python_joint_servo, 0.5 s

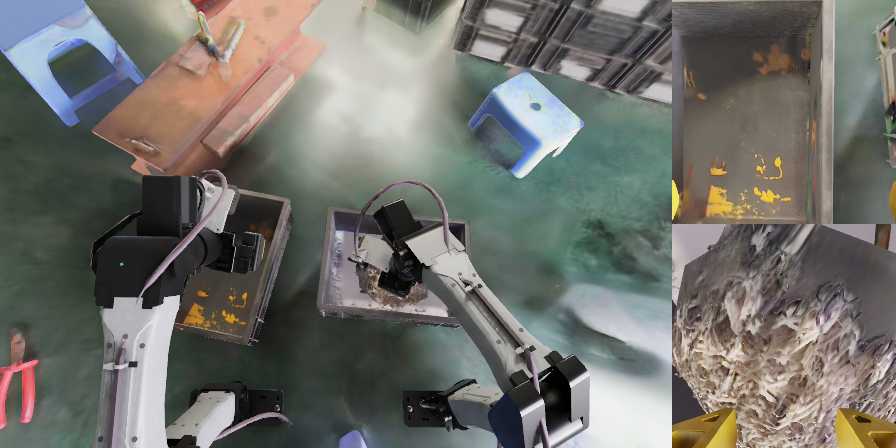R joints 25 89 71 -65 3 -41, 269 -111 126, 11 1 -99, 91 -41 10, 43. L joints 0 76 91 -79 5 10, 283 216 285, 44 -9 -89, -19 -98 0, 94. Camera 66 27 877, 39 -1 -92, 1 -100 1
right.servo_j([0.442, 1.559, 1.233, -1.143, 0.050, -0.712])
right.gripper.move(0.043)
left.servo_j([-0.002, 1.326, 1.581, -1.373, 0.090, 0.176])
left.gripper.move(0.094)

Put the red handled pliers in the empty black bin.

right.servo_j([0.428, 1.572, 1.503, -1.380, 0.048, -0.722])
right.gripper.move(0.000)
left.servo_j([-0.046, 1.328, 1.562, -1.356, 0.085, 0.168])
